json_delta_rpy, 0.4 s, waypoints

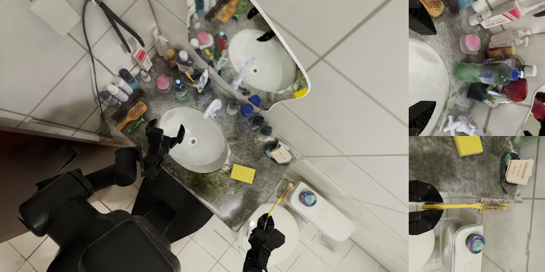R 296 -347 78, 62 -1 -79, 6 -100 6, 11. L 333 250 117, 70 38 -60, 48 -88 0, 105. Camera 317 25 1070, 7 7 -100, 65 -76 -1

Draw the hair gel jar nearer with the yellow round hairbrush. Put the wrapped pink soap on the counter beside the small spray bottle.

{"right": {"position": {"x": -4.8, "y": 54.1, "z": -9.3}, "rotation": {"roll": 2.8, "pitch": -0.3, "yaw": 0.0}, "grip": 0.00}, "left": {"position": {"x": 0.0, "y": -0.1, "z": -0.1}}}
